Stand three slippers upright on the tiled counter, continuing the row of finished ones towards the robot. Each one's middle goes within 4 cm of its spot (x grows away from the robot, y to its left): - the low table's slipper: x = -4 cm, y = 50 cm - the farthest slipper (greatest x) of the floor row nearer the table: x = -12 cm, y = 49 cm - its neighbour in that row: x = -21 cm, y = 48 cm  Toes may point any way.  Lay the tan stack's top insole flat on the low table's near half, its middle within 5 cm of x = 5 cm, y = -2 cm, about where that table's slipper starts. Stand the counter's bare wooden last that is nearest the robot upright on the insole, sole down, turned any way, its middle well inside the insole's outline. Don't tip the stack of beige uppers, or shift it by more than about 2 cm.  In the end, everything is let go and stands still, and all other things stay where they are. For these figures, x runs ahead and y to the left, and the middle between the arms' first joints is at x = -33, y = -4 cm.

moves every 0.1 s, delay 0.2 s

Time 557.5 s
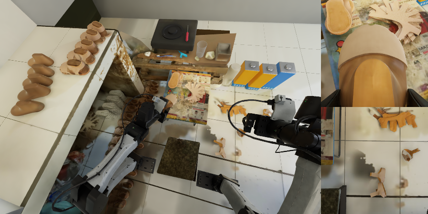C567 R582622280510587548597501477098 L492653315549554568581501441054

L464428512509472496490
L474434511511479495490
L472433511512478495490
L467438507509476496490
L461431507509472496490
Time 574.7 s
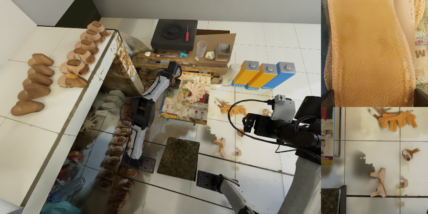C567 R582622280510587548597501477098 L506688371518590541591501458065

L501475501504501498490
L502460501507501496504
L503446501510501495500
L502444486509507495500
L502451470508514496500
L501469468504514498500
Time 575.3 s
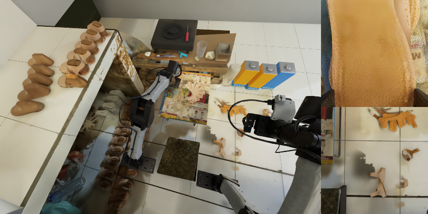C567 R582622280510587548597501477098 L506683371519588544591501458065

L502488462500517500500
L502500457498520501500
L501501459498518501500
L503495458500520500500
L504493456500521500500
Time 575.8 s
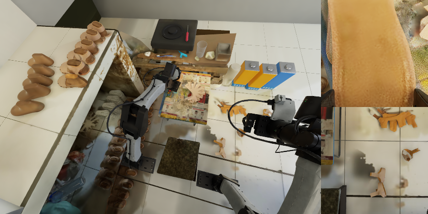C567 R582622280510587548597501477098 L506677358527587541582502443065

L503493460500519500500
L503495458500520499500
L502498454500521499500
L501497458499519499500
L503497458500520499500
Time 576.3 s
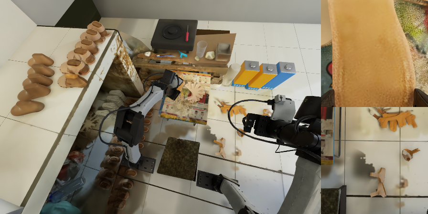C567 R582622280510587548597501477098 L506679343533589533568502427065

L502498454499521500500
L501499458499519500500
L502503458499519499500
L500508456498518499500
L499511455498518499500
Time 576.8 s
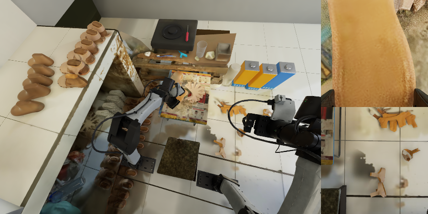C567 R582622280510587548597501477098 L506680330537590524551502414065

L501512466500514498500
L500512476501510498500
L499513481500507498500
L498511482499505498500
L499509484499505498500
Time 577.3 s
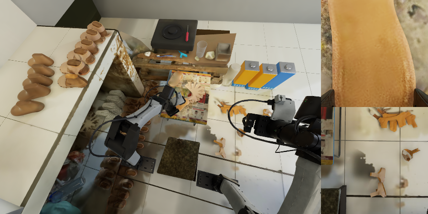C567 R582622280510587548597501477098 L506687320539590518540501408065

L499508484499504498500
L499508485499504498500
L498509485498504498500
L498509485498504498500
L499510485498503499500
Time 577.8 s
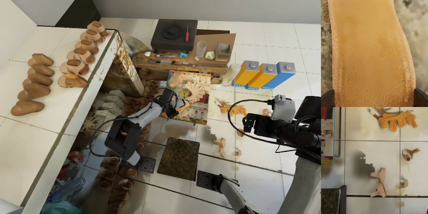C567 R582622280510587548597501477098 L506690319539590518538502407065

L498508485497503499500
L498506486497503499500
L497506488497502499500
L497506488497502499500
L497505488497502499500
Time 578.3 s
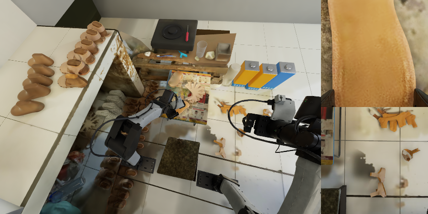C567 R582622280510587548597501477098 L506691318540590518537502407065

L497506488497502499500
L497506488497502499500
L497506488497502499500
L497506488497502499500
L497506488497502499500
L498503490498502499500
L500499495
L499499496
L499499496
L499499496
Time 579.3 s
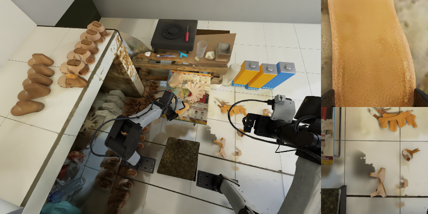C567 R582622280510587548597501477098 L506693316541590516536500407065

L499499496
L499499497
L499499497
L499499498
L499499498
L499499499
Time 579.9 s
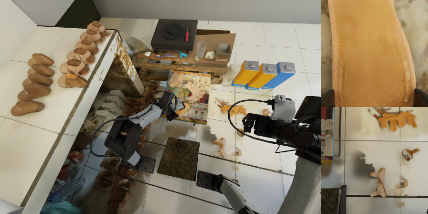C567 R582622280510587548597501477098 L506693315541590515535500406065

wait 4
L500499500500500500534
L500500500500500500534
L498476502499500501519
L496451503498500503500
L486442521502493500500
L481440544511487495500
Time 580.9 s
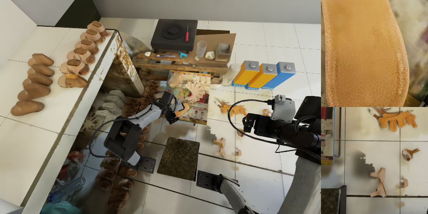C567 R582622280510587548597501477098 L502691309536593506535493407097

L470462546510482495500
L466480541508480495500
L471489535507482496500
L469492533506481496500
L466497530505481496500
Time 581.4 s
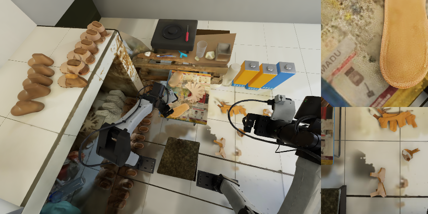C567 R582622280510587548597501477098 L493678324539589523551500414097

L467498528504481496500
L466499527504481496500
L465499529504480496500
L467500527503482497500
L466502527503481497500
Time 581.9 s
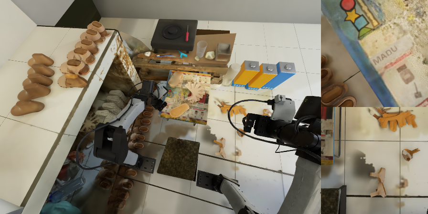C567 R582622280510587548597501477098 L483678334538585536567502426097

L464505529503480496500
L464509527501481497500
L465517527500481497500
L467520530501481497500
L466522533501481497500
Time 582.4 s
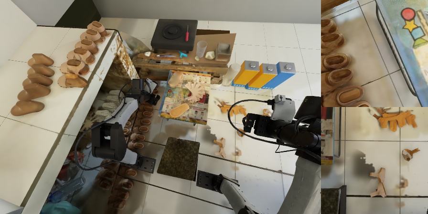C567 R582622280510587548597501477098 L471676346534580550581502442097

L471528533500483497500
L476531535501485498500
L480530537502487498500
L484518532502490499500
L487517533503492499500
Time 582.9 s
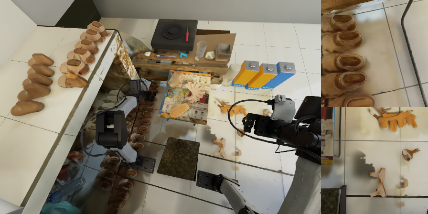C567 R582622280510587548597501477098 L462687356528577557590499457097

L491519537504493500500
L492527539504494500500
L491524529502494500500
L493524530502495500500
L494523535503495500500
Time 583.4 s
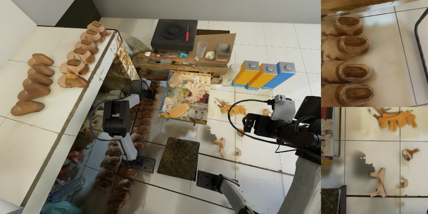C567 R582622280510587548597501477098 L461700366526576559592498461097

L494529539504495500500
L494525529502495501500
L495526528502496501500
L496526533504496501500
L496529537504496500500
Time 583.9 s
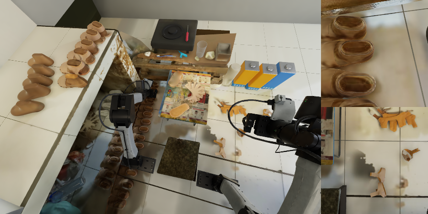C567 R582622280510587548597501477098 L461710374526576560593498463097

L496527528502496500500
L496523525502496500500
L496517525503496500500
L496515525504496501500
L496515522503496501500
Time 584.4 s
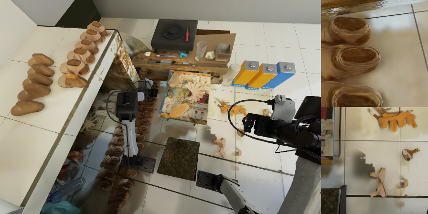C567 R582622280510587548597501477098 L462721382526575561593498463097

L495514519502496501500
L495512518502496500500
L495510516502496500500
L495510515502496501500
L495510515502497501500
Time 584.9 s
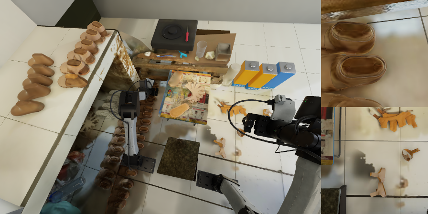C567 R582622280510587548597501477098 L462726387525573563593498464097

L495510515502497501500
L495509513502497501500
L495507510501497501500
L495505510501496501500
L495503510502496501500
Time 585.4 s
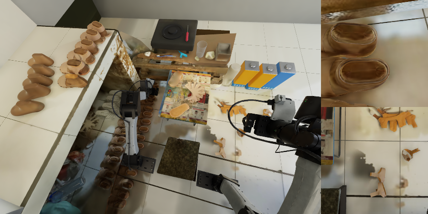C567 R582622280510587548597501477098 L462729389525573563593498464097

L495504509502497501500
L495505508501497500500
L496505508501497500500
L496505508501497500500
L496505508501497500500
L496505508501497500500
L496505508501497500500
L496505508501497501500
L496505508501497501500
L496504506
L496502506
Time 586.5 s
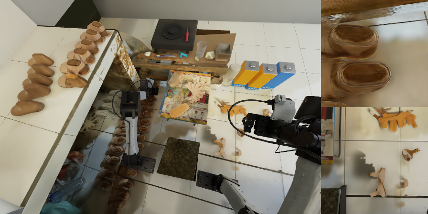C567 R582622280510587548597501477098 L461729390525573564594499465097

L496502506
L496502506
L496502506
L496502506
L496502506
L496502506
L497502504
L498502503
L498502503
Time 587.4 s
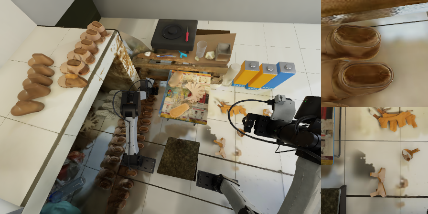C567 R582622280510587548597501477098 L461729391524573564594499466097

L498502502
L498501502
L498501502
L499501502
hold
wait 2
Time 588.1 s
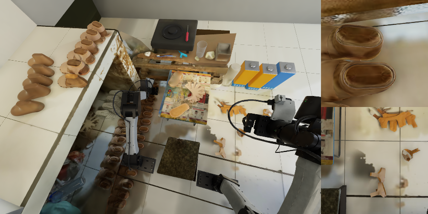C567 R582622280510587548597501477098 L461730391523573565594500467097

hold
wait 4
L500513506501501504500
L502527512501502508500
L503536512501503511500
L504530506500504510500
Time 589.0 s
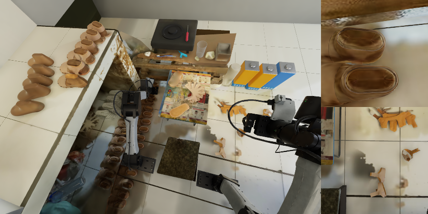C567 R582622280510587548597501477098 L460731394522572566595501467097

L504524504500504508500
L503516507501503507500
L502515508501502506500
L503516504499502505500
L504515501499502504500
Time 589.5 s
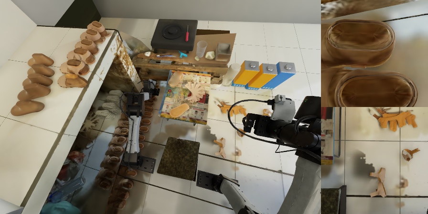C567 R582622280510587548597501477098 L460743398517573566593510466097

L504512501499502503500
L504510501499503503500
L504509501499503503500
L505509501500503503500
L505510500499502503500
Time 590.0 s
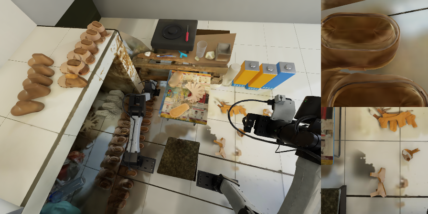C567 R582622280510587548597501477098 L460748399515574566593512465097

L505508499499502502500
L504505498
L504502498
L503501499
L504501499
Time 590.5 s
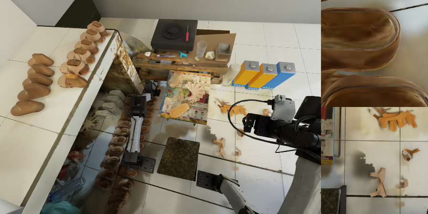C567 R582622280510587548597501477098 L461751400514574566593514465097

L503501499
L503501498
L503502497
L503502497
L504502497
L504502497
L503502497
L503502497
L503502497
L503502497
L503502497
L503502497
L503502497
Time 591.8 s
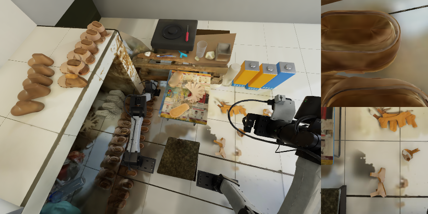C567 R582622280510587548597501477098 L461750400514573566592514465097

L502502498
L501502498
hold
hold
hold
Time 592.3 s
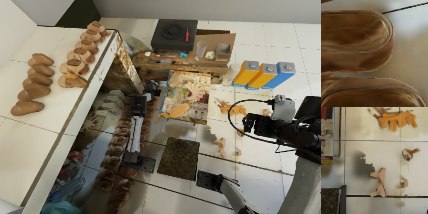C567 R582622280510587548597501477098 L462751400515574566592515463097

L500500500500500500460
L500500500500500500460
L501500500500500500460
L500500500500500499460
L500500500500500499460
L500501500500500499460
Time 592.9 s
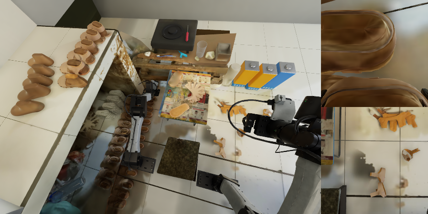C567 R582622280510587548597501477098 L462750400514574566592515464076

L502491500
L504481500
L507468500
L509455501
L510433504
L507416506502497499490
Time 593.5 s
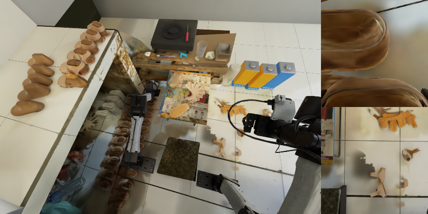C567 R582622280510587548597501477098 L463749398515575564591515461076

L502427510504497499490
L502417512508497498490
L503412506508497498490
L502428504507497498490
L502420500509497497490
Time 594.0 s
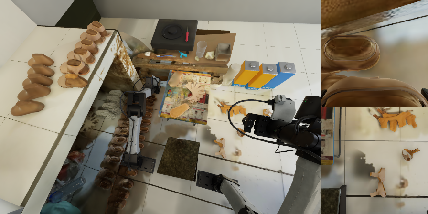C567 R582622280510587548597501477098 L466732395514578561591514461076

L500416490509497496490
L497410480509496496490
L498423492510496496490
L498422490511496496490
L496424481510496496490
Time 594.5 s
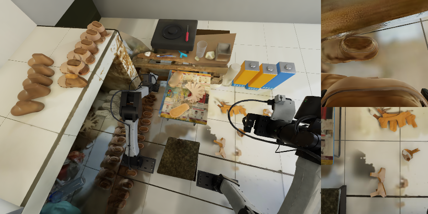C567 R582622280510587548597501477098 L466708388514576563592513463076

L495420471509495496490
L497430485510496496490
L497427484510496496490
L496429475508496496490
L494424466507495496490
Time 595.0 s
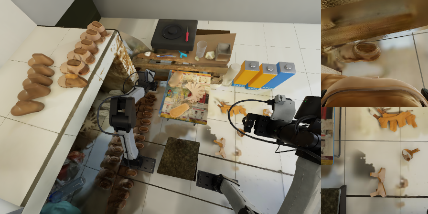C567 R582622280510587548597501477098 L464689380514572568593513467076

L494413468511495495490
L496431481511496496490
L496436478509496496490
L494441471506495496490
L493432463507495496490
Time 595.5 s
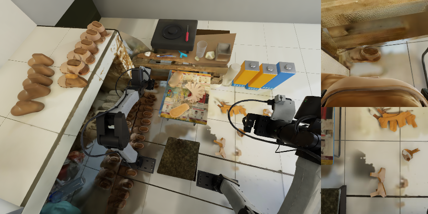C567 R582622280510587548597501477098 L463665368514568572595512471076

L492418463512494496490
L490416462513494496490
L489423460511494496490
L488429459510493497490
L487426460511493497490
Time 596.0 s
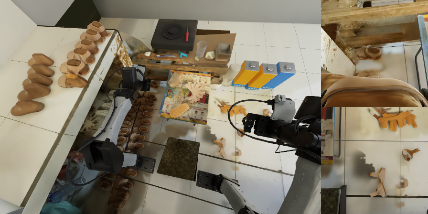C567 R582622280510587548597501477098 L460644354512565575596510476076

L485419461514492497490
L489430476514494497490
L487430474515494497490
L485433467513493498490
L481427457513492498490
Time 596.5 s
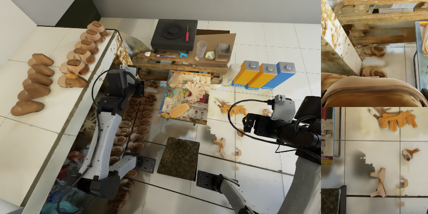C567 R582622280510587548597501477098 L456625339508561579598510482076

L485434470515493498490
L484433468515492498490
L481439462512491499490
L474434455512490499490
L478441466514492499490
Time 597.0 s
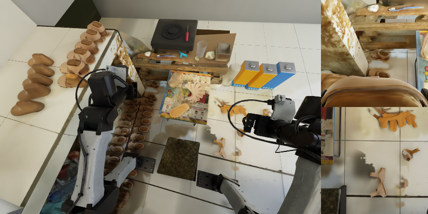C567 R582622280510587548597501477098 L452607324503558581599512488076

L475441464514491499490
L473454466510492499490
L468458466509492500490
L470459466509494500490
L483466473508499501490
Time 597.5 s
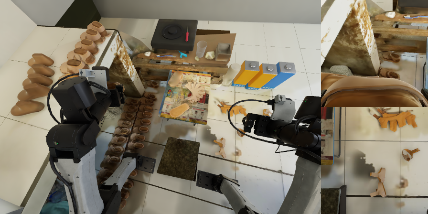C567 R582622280510587548597501477098 L442593313493552585599512500076

L482470477508500501490
L477476477506500501490
L472478476504500502490
L486479483505504502490
L487482488505506503490
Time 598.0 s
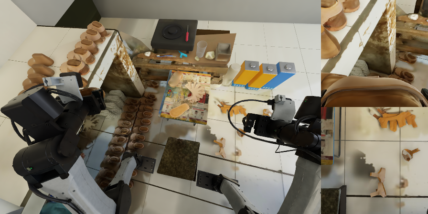C567 R582622280510587548597501477098 L427586303482551584598511514076

L482485487505505503490
L474486486504503504490
L486486491504506505490
L487485492504506506490
L482485490504505506490
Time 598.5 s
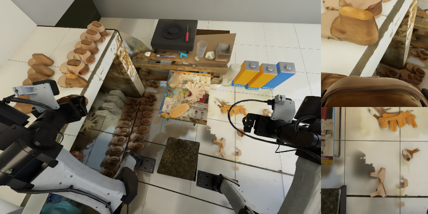C567 R582622280510587548597501477098 L412585297478554581597509520076

L473486488503502506490
L481488492503504506490
L482492493502504506490
L480494491501503506490
L476496490500502506490
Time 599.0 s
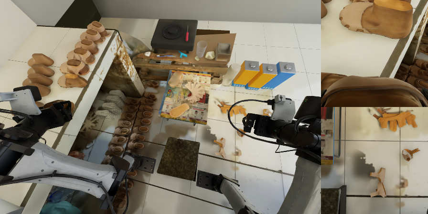C567 R582622280510587548597501477098 L398587292477557579597510522076

L482496493500502506490
L491500496499503505490
L500502497498504505490
L502505497497503504490
L500509497497502502490
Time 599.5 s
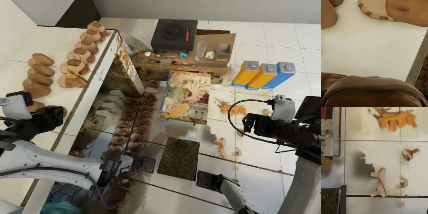C567 R582622280510587548597501477098 L389590290476561575597512522076

L500510497497502501490
L501507498498502501490
L502505499498502501490
L502506499
L501507499498501500490
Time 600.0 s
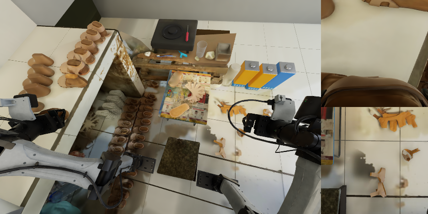C567 R582622280510587548597501477098 L388595288476565572597514519076

L501507499
L501503499
L501503499
L501503499
L501503499
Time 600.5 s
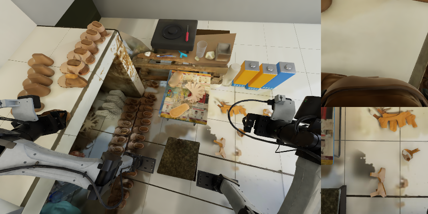C567 R582622280510587548597501477098 L388597288477567570597515518076

L501503499
L500502499
L500502499
L500502499
L500502499
L500502499
L500502499
L500502499
L501502500
L501502500
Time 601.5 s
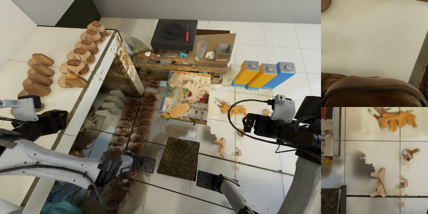C567 R582622280510587548597501477098 L388597288477567570597515517076

L501502500
L500502500
hold
L500502500
hold
hold
L501502500
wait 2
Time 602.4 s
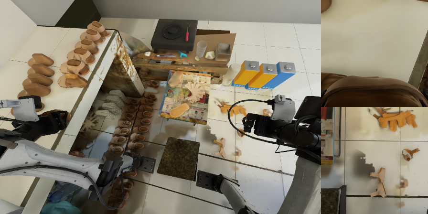C567 R582622280510587548597501477098 L388597288476567571597516517076

hold
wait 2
L500501500500500499523
L500500500500500500523
L502487499506496498520
L505470498512491497500
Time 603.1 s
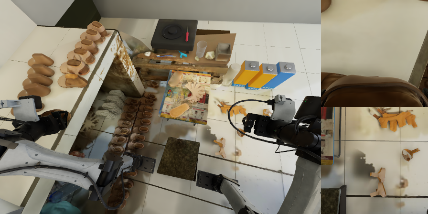C567 R582622280510587548597501477098 L388597288477567570597515517087

L508458497518488496500
L510449497521486496500
L506454501519484498500
L501458505516481502500
L496470508511478503500
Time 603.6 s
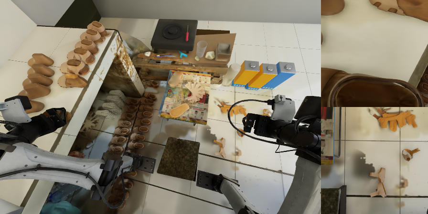C567 R582622280510587548597501477098 L387591288473560575595503532097

L491484508507475500500
L483493506504471499500
L476496504502469499500
L475495501502467501500
L473492500502466503500
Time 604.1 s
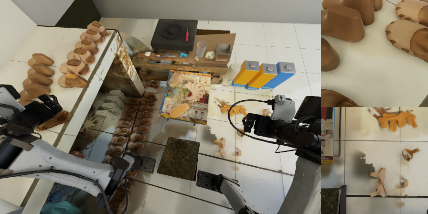C567 R582622280510587548597501477098 L383584295452551571583500556097

L471493500502466503500
L469493499502466504500
L469490499502466505500
L472484498503467507500
L480478494504475508500
